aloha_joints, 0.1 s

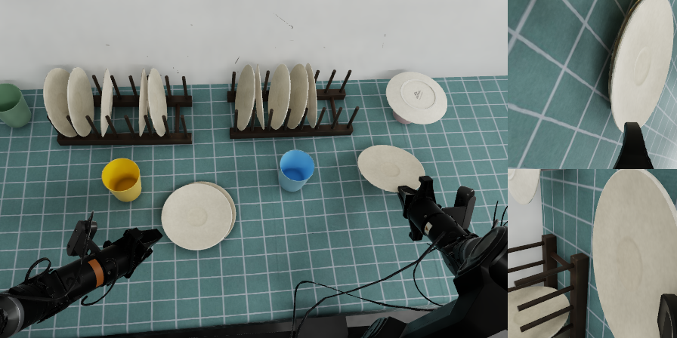R joints -46 101 -26 -65 -43 112, 313 -431 83, 79 5 -61, -61 -5 -79, 4. L joints -27 78 -13 38 -27 -110, 225 110 93, 51 -61 -60, 38 -47 80, 42. Camera -1 -6 910, 42 -11 -90, -7 -99 9
[-0.478, 1.367, -0.225, 0.666, -0.477, -1.915, 0.42, -0.808, 1.756, -0.452, -1.141, -0.754, 1.963, 0.04]

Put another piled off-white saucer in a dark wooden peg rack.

[-0.472, 1.382, -0.219, 0.679, -0.480, -1.923, 0.43, -0.808, 1.756, -0.452, -1.141, -0.755, 1.963, 0.00]
